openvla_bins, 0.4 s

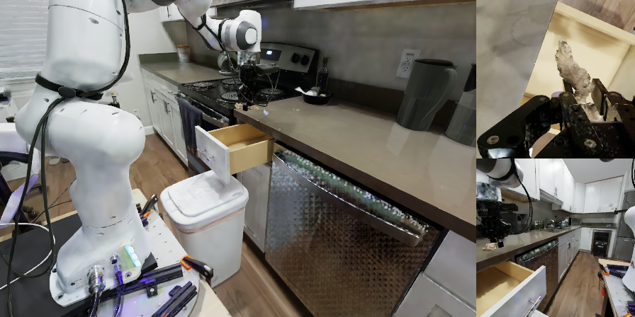R 40 -220 990, -1 89 46, -59 37 -72, 26. Camera 360, 0 -87 -49

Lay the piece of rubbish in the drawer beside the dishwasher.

95 151 144 127 168 151 1
